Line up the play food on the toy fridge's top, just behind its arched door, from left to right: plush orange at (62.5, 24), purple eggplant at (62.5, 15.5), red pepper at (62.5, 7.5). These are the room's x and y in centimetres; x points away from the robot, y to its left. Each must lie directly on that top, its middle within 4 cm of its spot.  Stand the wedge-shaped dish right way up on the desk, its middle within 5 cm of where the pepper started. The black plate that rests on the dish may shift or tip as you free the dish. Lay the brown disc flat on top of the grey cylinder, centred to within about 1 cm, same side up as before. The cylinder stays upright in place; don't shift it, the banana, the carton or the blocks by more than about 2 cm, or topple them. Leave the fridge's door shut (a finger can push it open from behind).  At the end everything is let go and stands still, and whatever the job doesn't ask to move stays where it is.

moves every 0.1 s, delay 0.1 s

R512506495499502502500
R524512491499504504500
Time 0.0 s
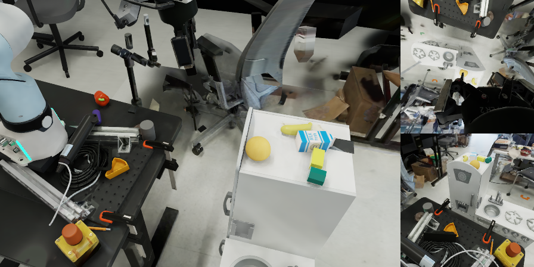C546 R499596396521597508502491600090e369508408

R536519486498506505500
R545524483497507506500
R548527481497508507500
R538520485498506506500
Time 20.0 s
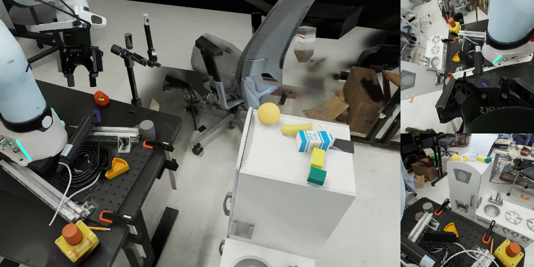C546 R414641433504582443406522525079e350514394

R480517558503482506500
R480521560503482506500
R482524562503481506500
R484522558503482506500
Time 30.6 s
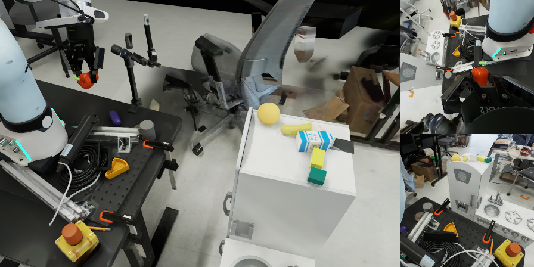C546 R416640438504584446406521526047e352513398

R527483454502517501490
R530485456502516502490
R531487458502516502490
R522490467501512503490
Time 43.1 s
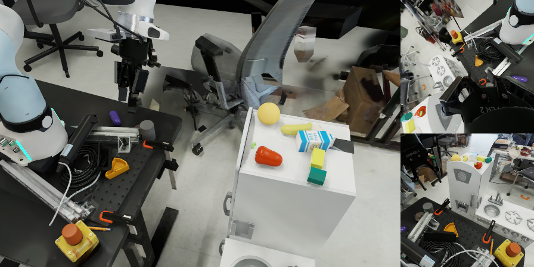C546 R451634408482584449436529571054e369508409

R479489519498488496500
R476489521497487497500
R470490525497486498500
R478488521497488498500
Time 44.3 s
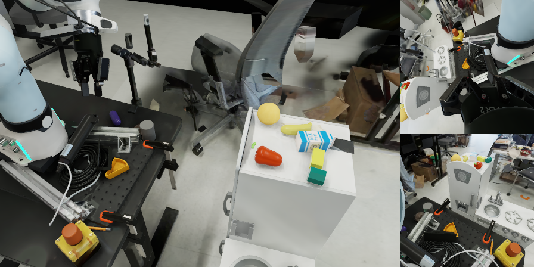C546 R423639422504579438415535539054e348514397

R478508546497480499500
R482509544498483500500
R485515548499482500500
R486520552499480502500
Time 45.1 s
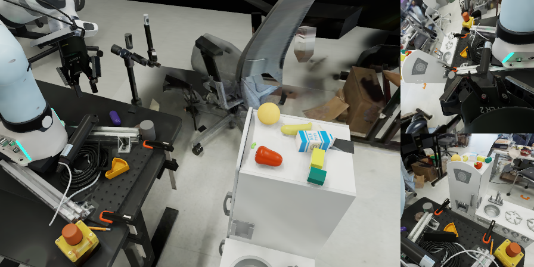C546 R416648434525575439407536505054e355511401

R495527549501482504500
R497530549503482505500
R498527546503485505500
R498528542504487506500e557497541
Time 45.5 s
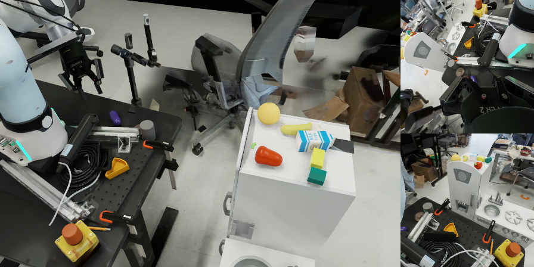C546 R416656441538574445408535483054e365509412

R499526541505488506500
R500524539505490505500
R500522536505492505500
R500516534505495504500
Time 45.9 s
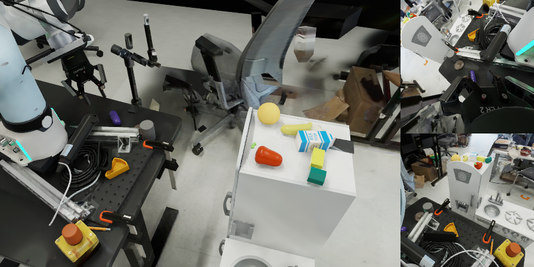C546 R417663444543576451410531470054e376508419

R501514533506496504500
R502512532506497504500
R504511532506497503500
R505511531506497503500
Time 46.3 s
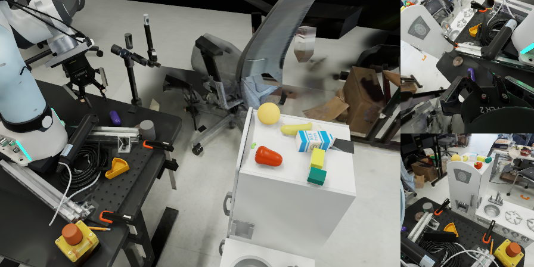C546 R417667445542578454411528466054e383508423

R505511530506497503500
R505511530506497503500
R504508529506499502500
R503506529505500501500
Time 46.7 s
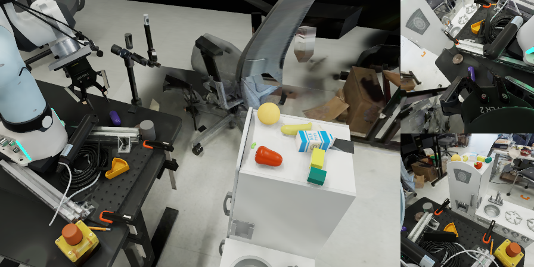C546 R418669446543579456411526462054e387509425

R503503529505501501500
R504502530505501500500
R505501529505501500500
R505501529505501500500
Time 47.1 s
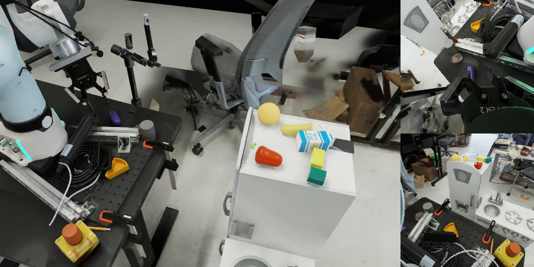C546 R418670446542580457411526462054e389509425

R504501525504501500500
R502502518503501500500
R501501510
R500501503
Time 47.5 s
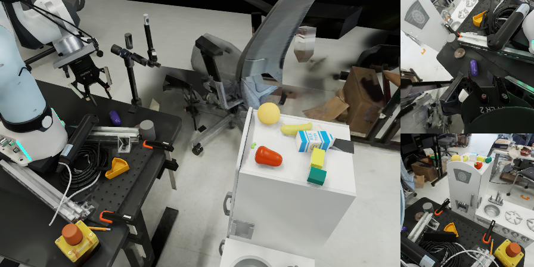C546 R419670453542582460411527463054e392510427

hold
R501498497
R502497497
R502497498
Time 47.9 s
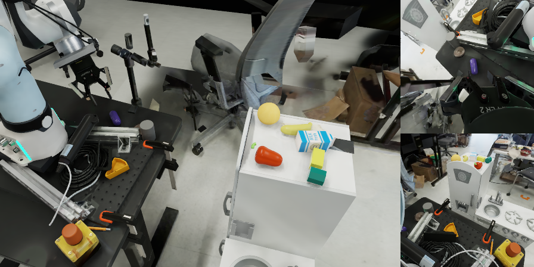C546 R419671453541582460411527464054e393510427

R501498498
R501498499
R501498499
R501498499
R501498499
R501498499
R501498499
hold
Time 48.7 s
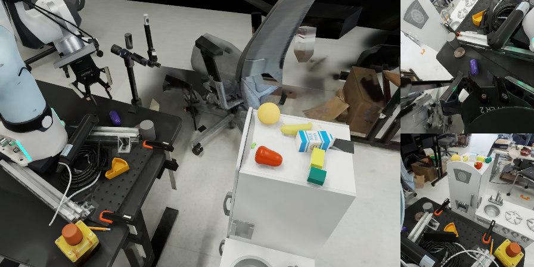C546 R419671453541582459411527464054e393510427

hold
hold
hold
hold
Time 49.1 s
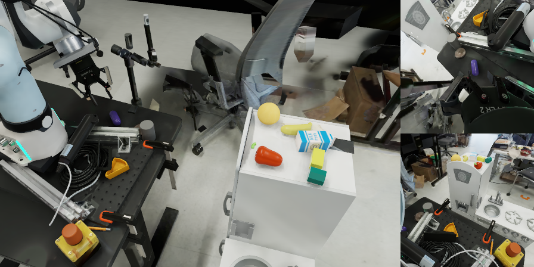C546 R419670453542581459411528464054e392510427

R498501501
R498501501
R500504500501498502500
R503507499502495503500
R505511498503493504500
R506512496503494505500
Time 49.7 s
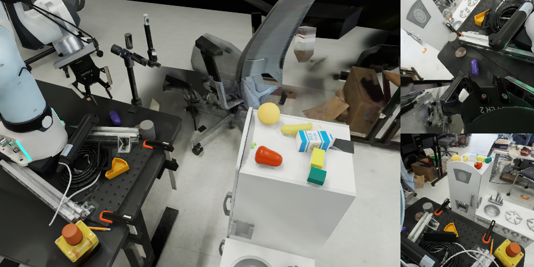C546 R420671453543581461413528460054e392510427

R506514495503496505500
R505515495503497506500
R504516495503498506500
R502518495503499507500
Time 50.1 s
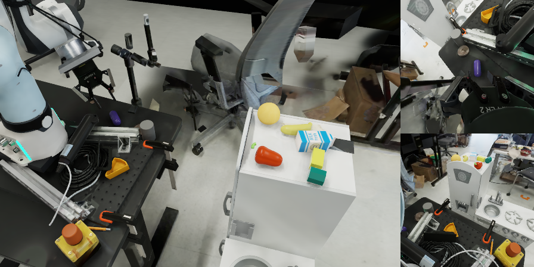C546 R423673452545583466415527454054e394510426

R501519495503499507500
R500520495503499507500
R500521495503499508500
R500521495503499508500
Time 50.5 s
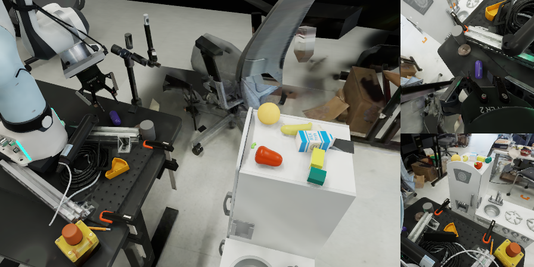C546 R425675450543585470417525451054e399511426

R499518496502501507500
R499517497502502506500
R500517499502502506500
R501518500502501507500
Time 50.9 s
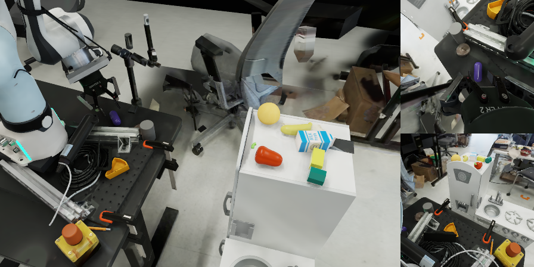C546 R426678448541587472417522449054e404512427

R502519499502502507500
R502519499502502507500
R501519499502502507500
R501518500502502507500
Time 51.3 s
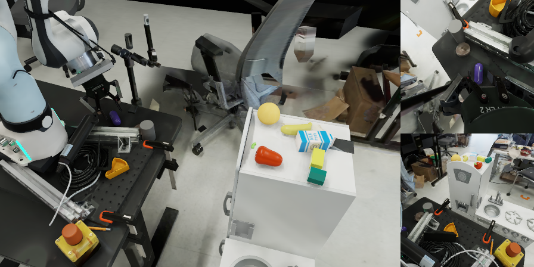C546 R427680447539588472417520447054e407513427

R500516500502503506500
R499514501502503505500
R499512501502503504500
R498511502502502504500
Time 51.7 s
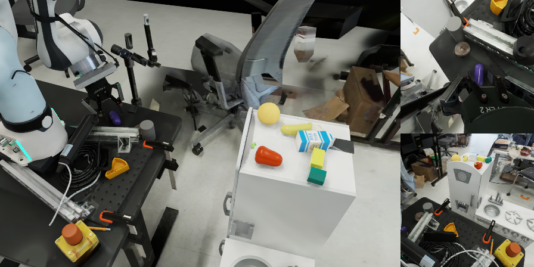C546 R428683447536589473417518447054e412515427

R498510502502502504500
R498510502502503503500
R499509501501503503460
R499508501501503503460
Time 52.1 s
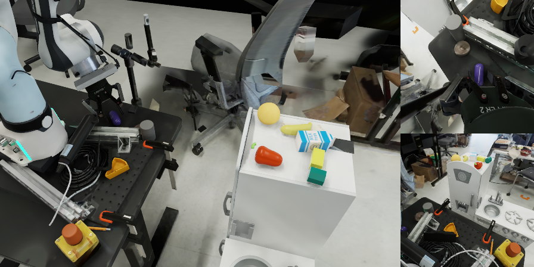C546 R428683447536590473417517447054e413515427

R499507501501502502460
R499504501501501501460
R499502500500500501468
R499500500500500500475
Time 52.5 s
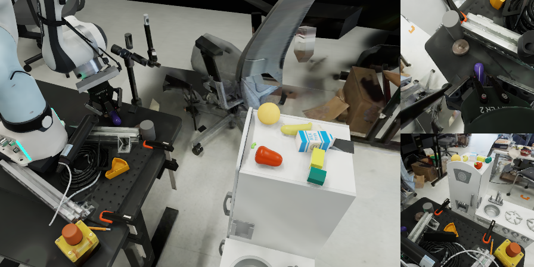C546 R428685447533591474415516449024e416517427

R499500500500500500477
R499500500500500500477
R499500500500500500477
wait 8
R495491503498503497490
R491482506497507494490
R485468508495513490490
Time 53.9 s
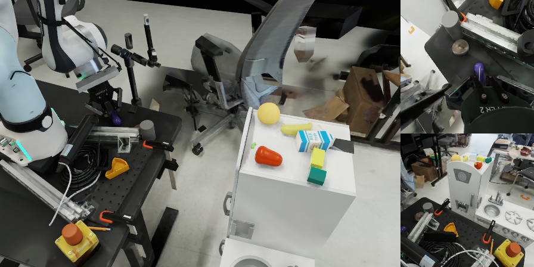C546 R427685447533591473415516450023e416517427

R484454507492515485490
R487443500491517483490
R490437493491518482490
R494435482493519484490
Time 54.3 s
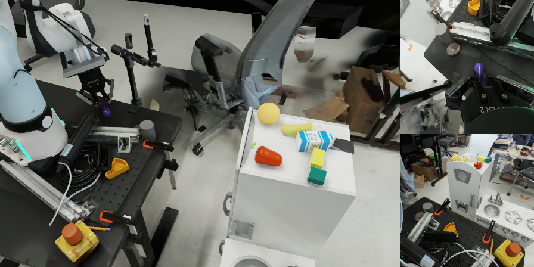C546 R419677452530587461406519470023e403513428

R497436474493520485490
R501438468495521487490
R502440465496522489490
R503443463498523491490
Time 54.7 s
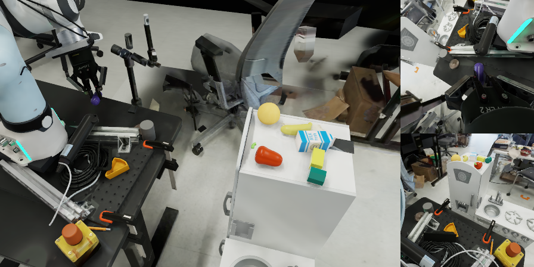C546 R415662448527580447404528493023e379508420

R504446462499524493490
R507449460500524495490
R508452458501525496490
R513456456503525498490
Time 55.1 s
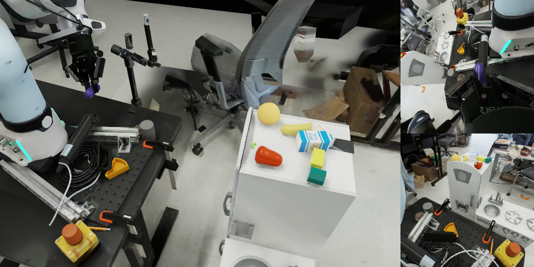C546 R418648439518577439408536518023e363509408

R517459454505525499490
R522466457506523500490
R525472460506520501490
R527476463506517502490
